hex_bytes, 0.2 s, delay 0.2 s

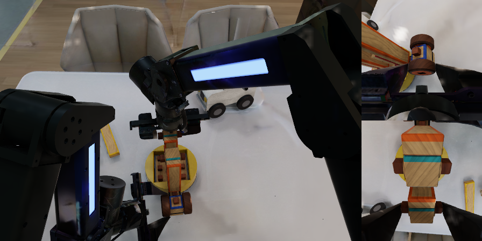R -26 519 392, -4 96 27, -99 0 -13, 58. L -38 628 260, 65 61 45, 12 50 -86, 51. Camera 702, 0 76 64, 100 0 0

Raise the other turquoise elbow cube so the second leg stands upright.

7F47FE800800800800CB97FF8068017FA7FC7FCDE8
